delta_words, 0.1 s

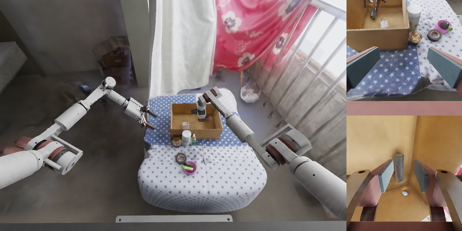R 169 787 694, 13 87 48, -4 -48 88, 36. L -102 713 576, 71 70 -7, -8 -1 -100, 78. Base. Camera 848, 0 75 66, 100 0 0

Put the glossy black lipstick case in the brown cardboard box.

R left 1 up 25 near 13 tipnear 3 tipleft 2 close 5 L right 0 tipaway 0 B500500500
